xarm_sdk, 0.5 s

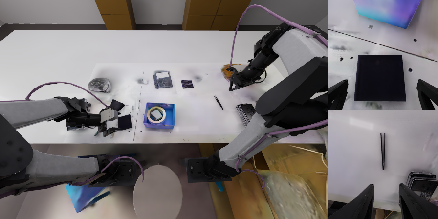R 366 -396 154, 0 -1 -100, 26 -97 1, 31. L 231 227 53, 17 -67 -72, -97 -26 1, 89. Camera 53 -6 550, 44 -3 -90, -3 -100 2
right.set_servo_cartesian([366.2, -395.8, 153.8, 179.4, 0.4, 14.9])
right.set_gripper_position(296)
left.set_servo_cartesian([231.3, 227.4, 53.2, 178.9, -44.1, -74.3])
left.set_gripper_position(847)

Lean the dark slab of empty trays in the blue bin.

right.set_servo_cartesian([366.5, -395.1, 153.7, 179.6, 0.2, 15.0])
right.set_gripper_position(292)
left.set_servo_cartesian([233.8, 228.7, 33.0, 179.6, -44.2, -74.7])
